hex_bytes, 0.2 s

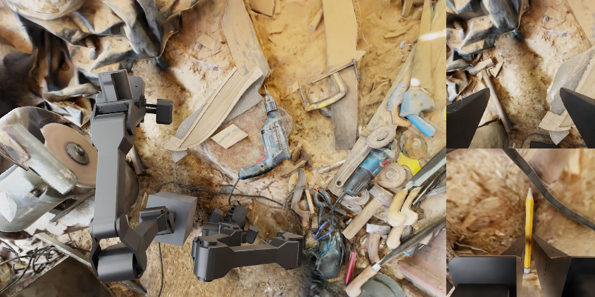R 42 1089 -166, 5 99 10, 90 -1 -43, 5. L -225 720 211, -5 88 47, 99 10 -8, 85. Camera 903, 0 99 12, 100 0 0

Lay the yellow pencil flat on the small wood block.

7E77F078A8077FD801FFF7FD7F77FC8108017E6000
